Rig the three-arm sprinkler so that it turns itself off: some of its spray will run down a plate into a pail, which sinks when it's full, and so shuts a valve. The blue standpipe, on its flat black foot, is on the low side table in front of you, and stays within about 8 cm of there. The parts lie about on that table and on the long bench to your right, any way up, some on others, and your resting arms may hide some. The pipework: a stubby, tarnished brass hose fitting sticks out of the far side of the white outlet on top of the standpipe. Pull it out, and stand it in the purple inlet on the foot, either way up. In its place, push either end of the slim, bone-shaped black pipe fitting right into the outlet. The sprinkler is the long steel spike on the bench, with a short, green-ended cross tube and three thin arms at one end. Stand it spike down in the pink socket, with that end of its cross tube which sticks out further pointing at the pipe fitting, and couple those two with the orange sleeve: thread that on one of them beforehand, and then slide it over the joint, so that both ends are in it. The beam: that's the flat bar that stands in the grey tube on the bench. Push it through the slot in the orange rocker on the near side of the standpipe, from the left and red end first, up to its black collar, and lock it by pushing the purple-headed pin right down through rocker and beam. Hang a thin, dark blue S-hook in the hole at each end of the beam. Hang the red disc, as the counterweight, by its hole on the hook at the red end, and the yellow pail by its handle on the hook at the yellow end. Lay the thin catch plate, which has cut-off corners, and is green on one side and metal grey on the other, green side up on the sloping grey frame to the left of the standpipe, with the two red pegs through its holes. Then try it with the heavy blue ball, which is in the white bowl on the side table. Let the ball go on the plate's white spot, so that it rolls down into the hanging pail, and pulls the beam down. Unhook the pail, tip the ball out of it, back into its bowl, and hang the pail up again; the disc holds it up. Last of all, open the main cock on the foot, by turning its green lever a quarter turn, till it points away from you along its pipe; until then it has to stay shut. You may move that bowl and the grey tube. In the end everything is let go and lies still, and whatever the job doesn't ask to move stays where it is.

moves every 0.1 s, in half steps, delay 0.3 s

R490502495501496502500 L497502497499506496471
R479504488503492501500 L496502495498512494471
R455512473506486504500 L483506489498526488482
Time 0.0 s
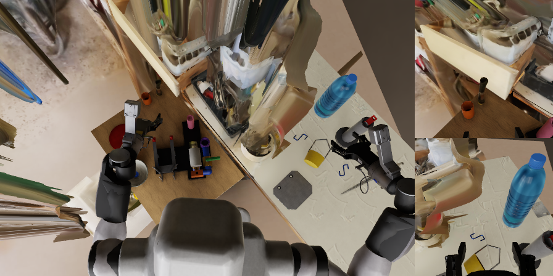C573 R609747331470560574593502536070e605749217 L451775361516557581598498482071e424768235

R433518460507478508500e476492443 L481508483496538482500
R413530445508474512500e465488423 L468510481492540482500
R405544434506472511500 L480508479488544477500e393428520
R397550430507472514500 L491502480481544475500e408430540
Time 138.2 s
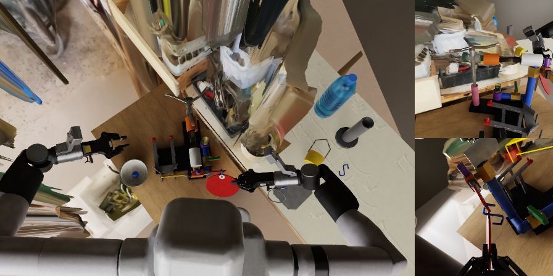C573 R524787302404526496511553584003e620734240 L435770333589534530532500405024e375702246

R499500496
R499500496
R498504494503498501498
R499508492505498502498
R500508494
R499504496
R499506503
R498512507
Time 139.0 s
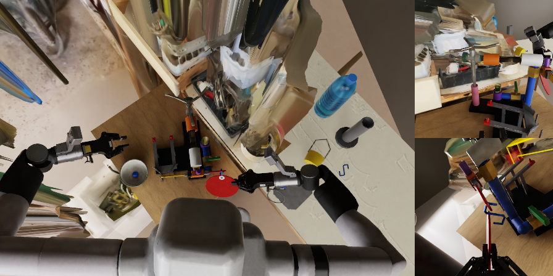C573 R524788301403526496510552585003e620734240 L435770333589534530532500405024e375702246

R496516512
R495518517
R496514514511500500498
R498510511520500504498
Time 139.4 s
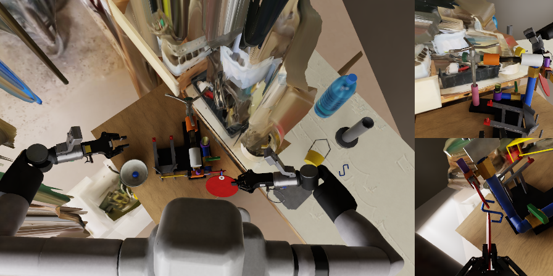C573 R523790302403525496510552585003e619736240 L435770333589534530532500405024e375702246

R498508507525500504498
R498508507525500504498
R498508507525502504498
R499508509527502503498
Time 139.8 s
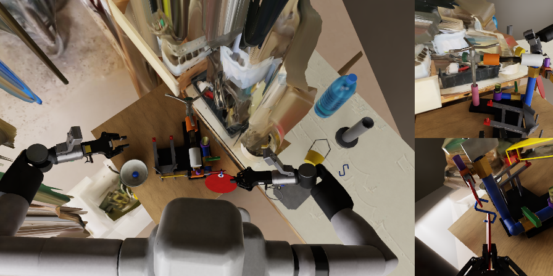C573 R523792304403525498509543590003e617739241 L435770333589534530532500405024e375702246

R500510506526500502498
R498508507525500504498
R498506507520502504498
R500506506518502502498
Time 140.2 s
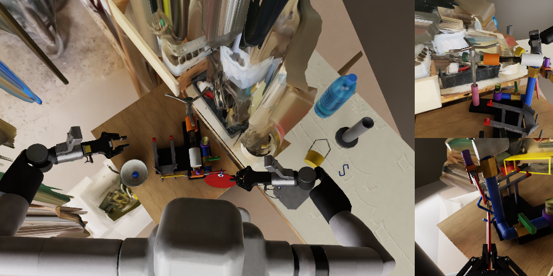C573 R523793306403522502508524597003e616740240 L435770333589534530532500405024e375702246

R501504502509500501498
hold
hold
hold
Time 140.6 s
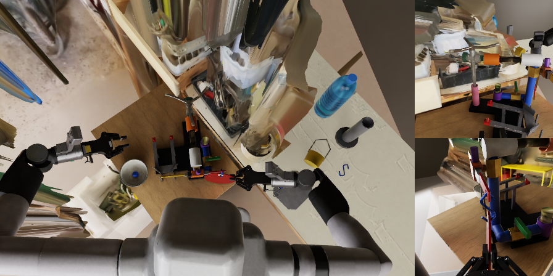C573 R523794307402520506508510599003e615742239 L435770333589534530532500405024e375702246

R498500501500500500520
R498500501500500500520
R500500500500500500515
hold
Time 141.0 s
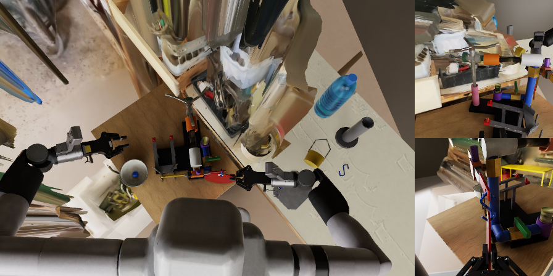C573 R523795307402520506508510599005e615742239 L435770333589534530532500405024e375702246

hold
hold
hold
hold
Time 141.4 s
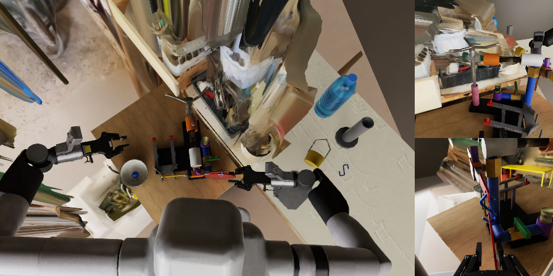C573 R522795307402520506508510599021e615742239 L435770333589534530532500405024e375702246

hold
R515498499
R529496498
R551492493506498498512
R564486484509494497512
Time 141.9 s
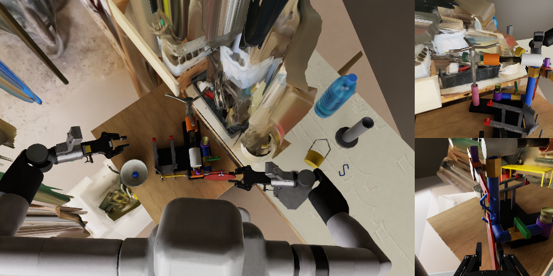C573 R523794307402520506508510599021e615742239 L435770333589534530532500405024e375702246

R577486473517486488507
R583486465526480483500
R603488468531474472500
R622494473532470465500
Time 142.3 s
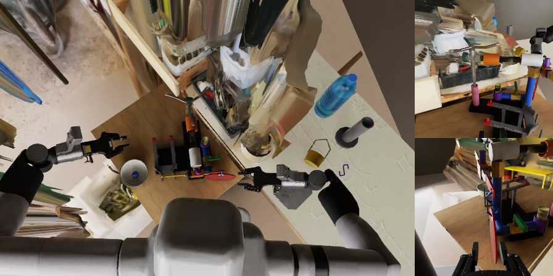C573 R533792304402521503504505600032e619736238 L435770333589534530532500405024e375702246

R635496487532470459500
R640500494529472456500e522406514
R640502500527472455500
R641504504526474453500
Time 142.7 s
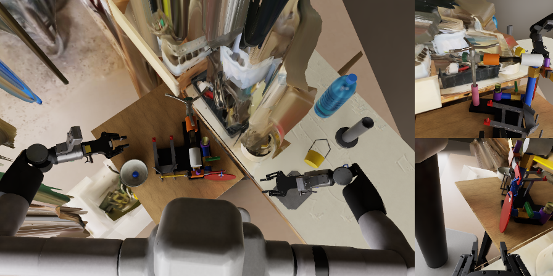C573 R554790298409540491483483597032e625720239 L435770333589534530532500405024e375702246

R638502513526476453500
R639504515525476451500
R636506520525476449500
R633506524523476450500
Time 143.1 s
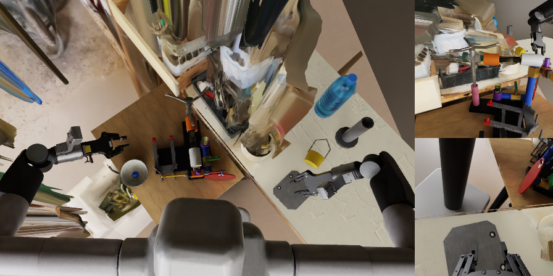C573 R583791298430570485456475586032e628704241 L435770333589534530532500405024e375702246

R626508533522478448500
R618508540522480448500
R583508545518486455500
R556510546514490461500
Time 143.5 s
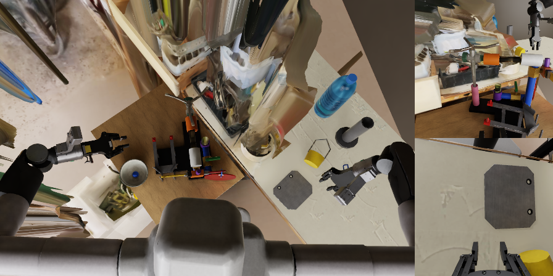C573 R612793302464593489433482572032e628694241 L435770333589534530532500405024e375702246

R524510538509494476500
R504508530506498487500
R498504520504500494500
R494500508
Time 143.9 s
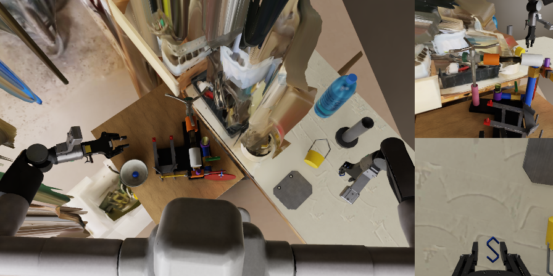C573 R629796310496600498423498564032e628694241 L435770333589534530532500405024e375702246

hold
hold
hold
hold
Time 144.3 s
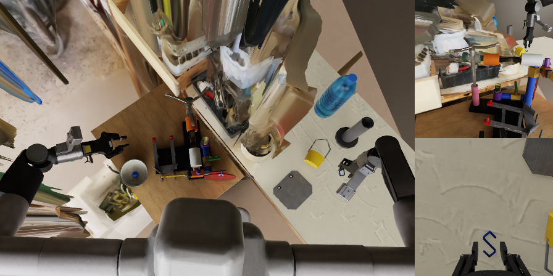C573 R629796313500600500423500564032e629698241 L435770333589534530532500405024e375702246

R499510503
R499522503
R498530501
R497534499
R499526498
R499520498
R501514497
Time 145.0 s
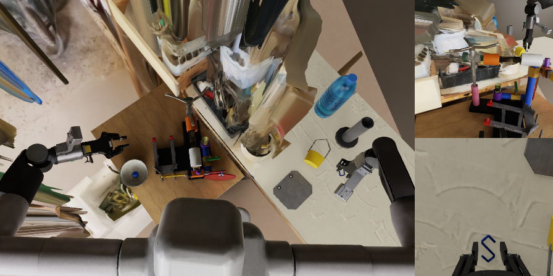C573 R629800313500600500423500563032e629702241 L435770333589534530532500405024e375702246

R499512498
R499506498
R501506497
R501506496
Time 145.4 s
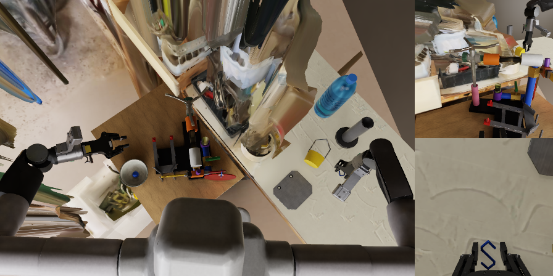C573 R629803314500600501423499564032e628705241 L435770333589534530532500405024e375702246

R501506496
R499506496
R499506496
R501506496
R501506496
R501506496
R501506496
R501506496
R501506496
R499506496
R499504496
R501504496
R501504496498502501468
R501504496498502501468
R499504498498500501478
R499504498500500500478
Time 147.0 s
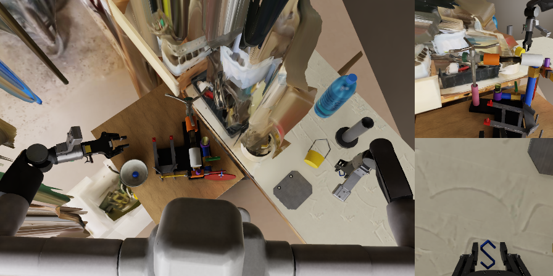C573 R629804314500600501423499564027e628705241 L435770333589534530532500405024e375702246

R499504498500500500478
R500504494
R500504494
R501504496
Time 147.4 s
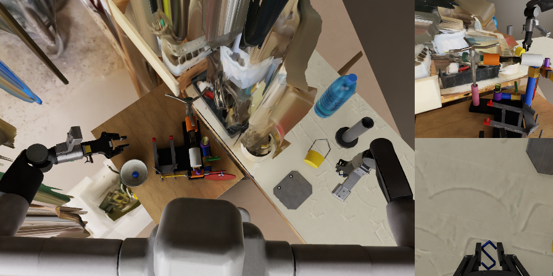C573 R629804314499600501423499564023e628705241 L435770333589534530532500405024e375702246

R501504496
R501504496
R501504496
R501504496
R501504496
R501504496
R501502496
R501502496
R501502496
R501502496
R501490496 L507496495502502499510
R501476496 L512492492506504500510
R493452498501502502490 L529480481517508500507
R487440498499502504490 L542472475525512500500
R460442488500504511490 L561462462535516498500
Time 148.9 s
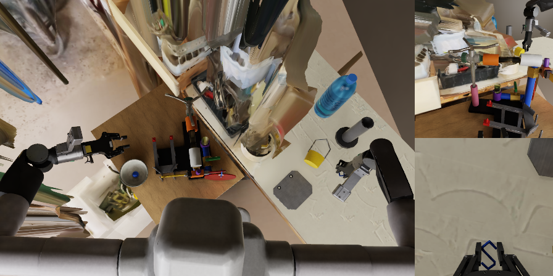C573 R629803313499600500423500564023e628703241 L436769333589534530531501405030e375702246

R432450481500508517490 L572456452542520498500
R412448471496510525490 L584448443544522498500
R397442470496510531490 L587444445547524496500
R394438475498510530490 L585446445546524497500
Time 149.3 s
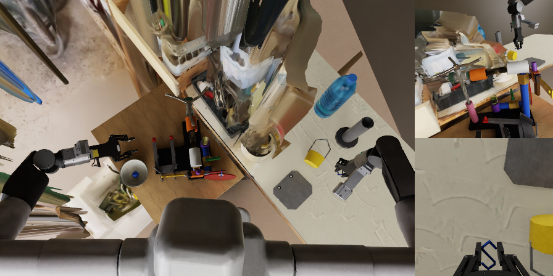C573 R621792311492600500426494567023e628692241 L445763327592528528522523405034e375700244

R392438476499510532490 L580446449543522496500
R392438480497510535490 L565454456537518496500
R390438481498510537490 L553462465528514496500
R389438486498508537490e496492476 L536474477518508498500
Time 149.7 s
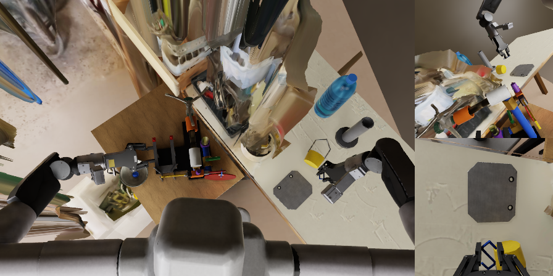C573 R599781306469595499435479573023e625678239 L462753317596519520507554416034e375698242

R387438486499506539490e502506474 L523482486512506498500
R382438495501506540490 L510492492506504500500
R382440495499506540490 L503496497
R382442495498504543490
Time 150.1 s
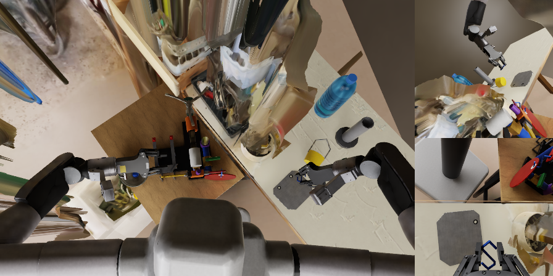C573 R576769302444583499448465578023e623673236 L472746311598514515501569427034e375698241

R380444495498502543490
R379446498501502544490e518558509
R377446500501500544490e520574514
R374446503501498546490
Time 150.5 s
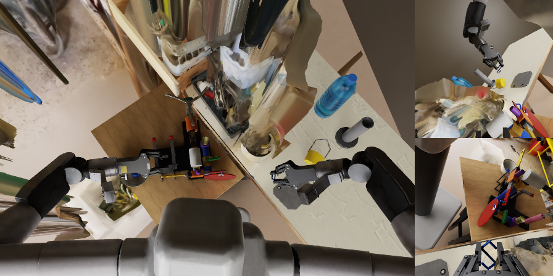C573 R551757301422562502464453580023e625677235 L472746310598514514501570428034e375698241

R372448504503496546490
R370456505503492546490
R369456507504490547490
R369464514506488547490
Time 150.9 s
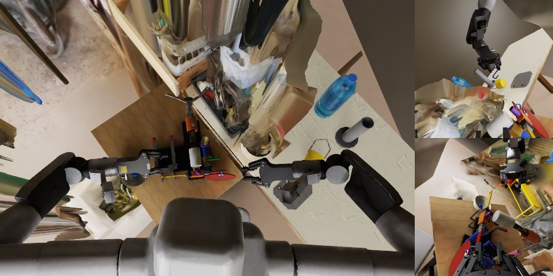C573 R527747301406535502481444580023e627694239 L472746310598514514500570428034e375698241

R370472516509486545490
R387482516509486537490
R405488512509484531490e401622551
R436494512507488519490e423580535
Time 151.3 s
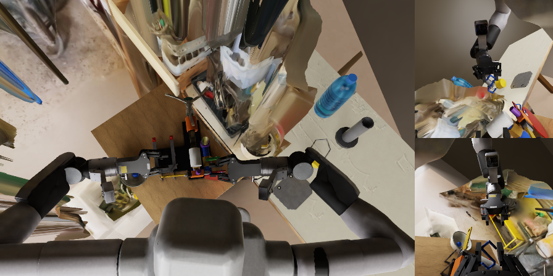C573 R501741303400505495493437577023e622727249 L472746310598514514500570428034e375698241

R460496512505494513490
R484498508504498505490
R495498504
hold
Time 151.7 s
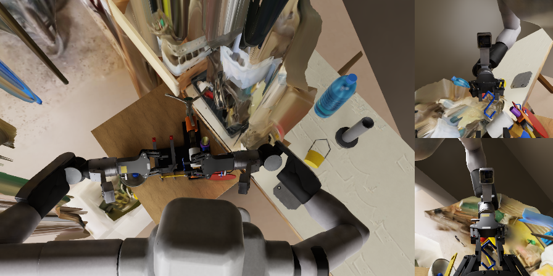C573 R484740305402488486498432573023e606749258 L472746310598514514500570428034e375698241

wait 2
L513498500497498499500
L523498500493496498500
L539500501493498498500
L545504501
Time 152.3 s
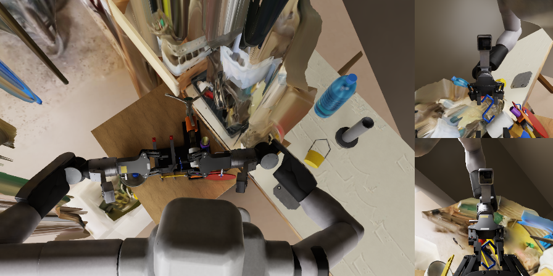C573 R483740305402487485498431572023e604751259 L473746310598514514501570428034e375698242

L541504503
L535504503
L520502502499500498466
L506500500499500498466
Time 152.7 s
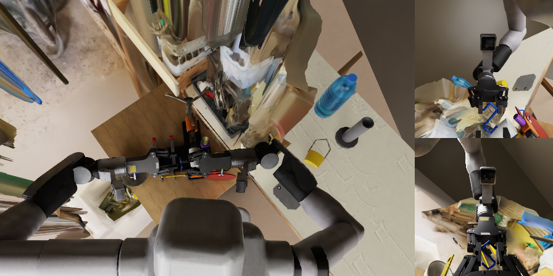C573 R483739305402487485498431572023e604751259 L480746311598513515502567426034e375700244

L499502498500498500477
L499502498500498500478
L499502498498500501478
hold
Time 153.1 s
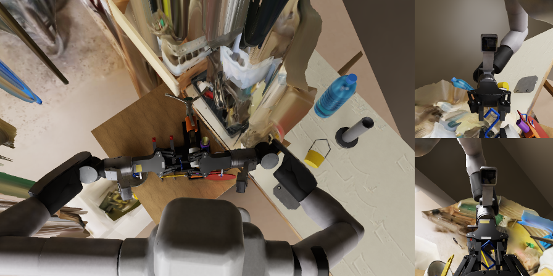C573 R483739305402487485498431572023e604751259 L483746311598513515503568426023e375702246

hold
hold
hold
hold
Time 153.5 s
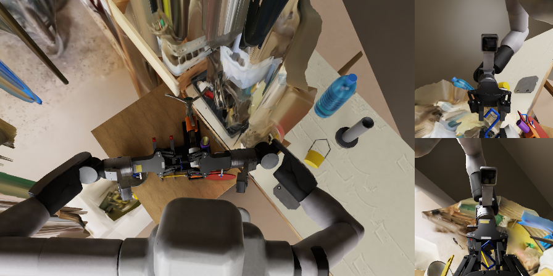C573 R483739305402487485498431572023e604751259 L483746311598512515503567426023e375701246

hold
R500502500500500500514
R500500500500500500512
R500500500500500500510
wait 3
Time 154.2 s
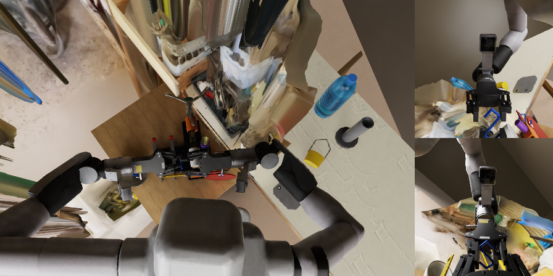C573 R483739306402487485498431572033e604751259 L483746311598513515502567426023e375701246

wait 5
R513502502
R527504503
R550506510500502500537
R567508515502502499537
R565496522510508499525 L491504505500496500490
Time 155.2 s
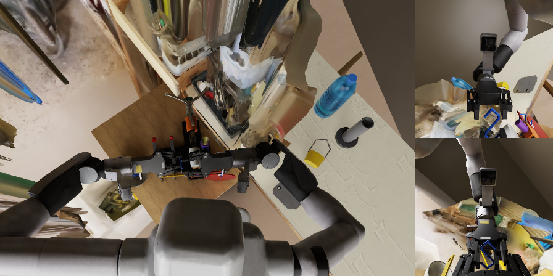C573 R484739305402487484498431572033e605750259 L483746311598513515503567426023e375701246

R558478526518514498507 L481506511502492499490
R565474522522514490500 L454516520505484502490
R575480521521514482500e544446463 L434524529505478502490
R591496519517516471500e553424456 L428532523501480504490
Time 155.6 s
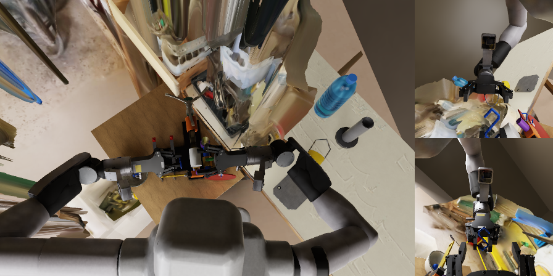C573 R496738309402487487501427568069e611744256 L482746312598513517504567426023e375701245

R601508516510514463500 L429538514500484506490
R613526514506512451500 L432546500499490509490
R621534513504512444500 L435554489494494508490
R623542508498512439500 L453562470490504508490
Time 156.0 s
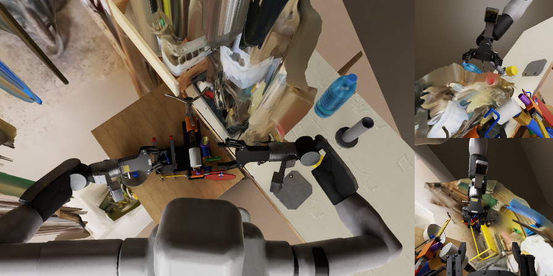C573 R512735313400503496495419558070e620730249 L470751317594514530513570430023e375698241

R620548505495510438500 L470568455486512509490
R618552505495510438500 L497566448486520507490
R615550509494510441500e489398487 L514562444487524505490
R615552507494508441500 L528544459492520501490
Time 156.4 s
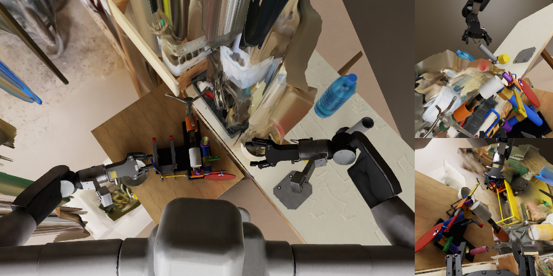C573 R536742315409541504469425558070e628702242 L459762313593520530509567427023e375697240

R612558506492506439500 L533530474494514500490
R608558507492506441500 L534514488496506501490
R604558508493504443500 L531506498
R603566509492502441500 L521500499
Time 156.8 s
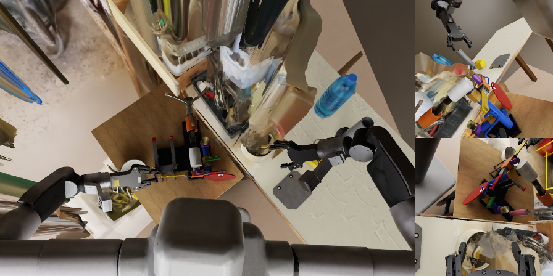C573 R560753316436576506444447564070e627684240 L462772304596525515496562421023e375700244

R601570510493500443500 L508498499
R590574509492496448500
R584576511494494451500
R562570514498488463500
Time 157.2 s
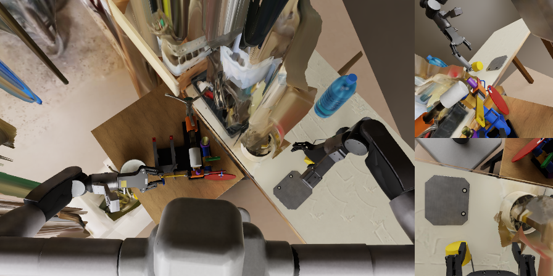C573 R582766318474597504429478567070e626680244 L466774303596526514495561421023e375702246

R544562517499484473500e493514547
R525544512500486483500e503528527
R509534507500490494500
R503518503
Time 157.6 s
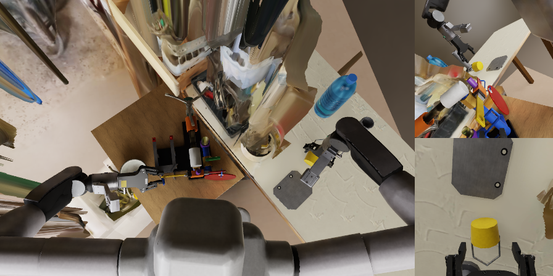C573 R598779323506600503421503562070e622675255 L466774303596526514495561421023e375702246

R503506501e503508501
hold
hold
hold
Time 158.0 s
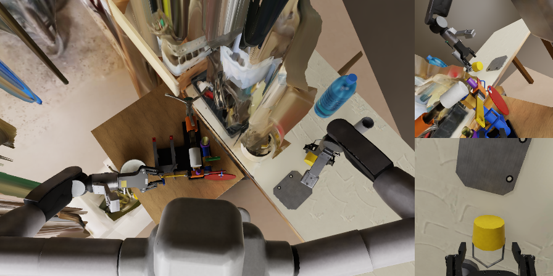C573 R601784324511599504418507557070e622678259 L467774303596526514495561421023e375702246

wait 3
L502500499499506503490
L504498501495510504490
L502496506497504503490
L499498504
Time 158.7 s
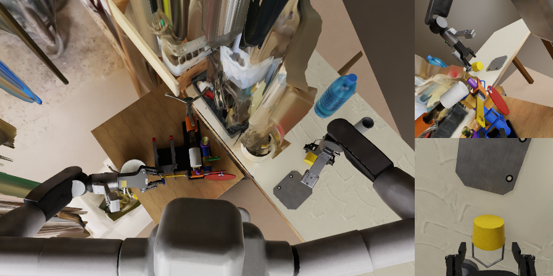C573 R601785324511599504418507557070e623679259 L467774303596526512494560420023e375702246

L496502508
L496502512
L494504519
L495504521497500499490
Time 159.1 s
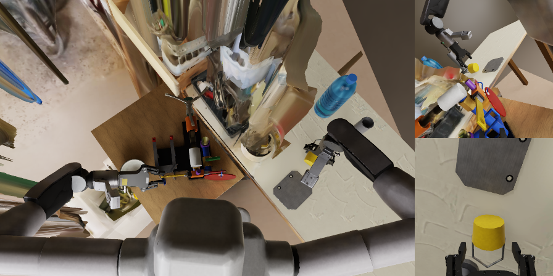C573 R601785324511599504418507557070e623679259 L467773303596528509491559419023e375703247

L496506512489498498490
L496506501480494498490
L497508497478494499490
L498508494478494497490
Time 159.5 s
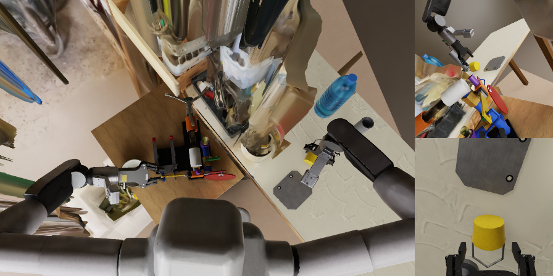C573 R601785324511599504418507557070e623679259 L467774306596527509491557418023e375704248

L498508494476494498490
L497510492476494498490
L497508492476492498490
L497508491476492498490
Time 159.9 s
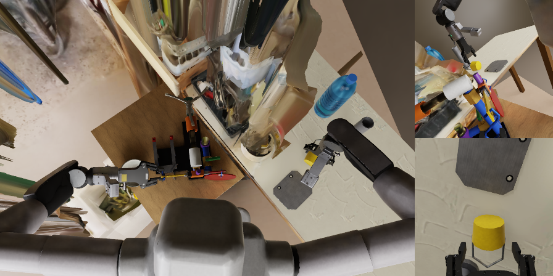C573 R601785324511599504418507557070e623679259 L467774306596526509496543410023e375704249

L499506490476494498490
L499506490476494498490
L499506490480496498490
L499506490483496500490
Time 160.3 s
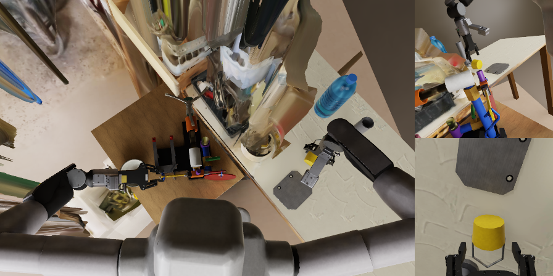C573 R601785324511599504418507557070e623679259 L466775305596526509502527404023e375704248

L499504496491498499490
L499502496
hold
L497504499
